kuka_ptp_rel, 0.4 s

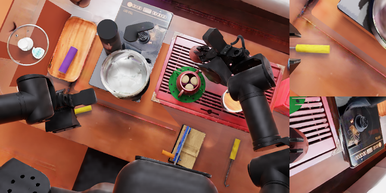R joints -29 -18 40 -62 -1 26 44, 539 -84 82, 29 57 -77, 89 -45 0, 11. L joints -51 75 -102 -121 45 51 -5, 235 325 60, 5 -9 -99, -90 -44 0, 39. Camera 156 37 1252, 15 3 -99, 21 -98 0

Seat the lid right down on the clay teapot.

R: PTP_REL {A1 -4.41, A2 -10.59, A3 8.75, A4 -17.11, A5 -16.06, A6 10.99, A7 -7.22}
R: GRIP(0.0)
L: GRIP(40.2)
